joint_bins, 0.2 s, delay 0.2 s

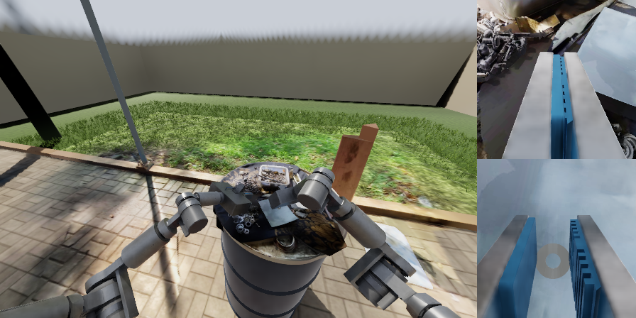R joints 155 -93 44 80 31 -101 -145, 502 -173 48, 47 15 -87, 30 -95 0, 15. L joints -120 -103 142 -88 -8 56 -11, 526 -49 74, 56 -66 -50, -76 -65 0, 0. Torso joints 166. Base. Camera 51 1 555, 85 -1 -53, 0 -100 1

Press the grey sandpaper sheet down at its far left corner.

123 130 128 128 126 133 127 47 122 122 139 160 127 102 120 0 128 128 128 128
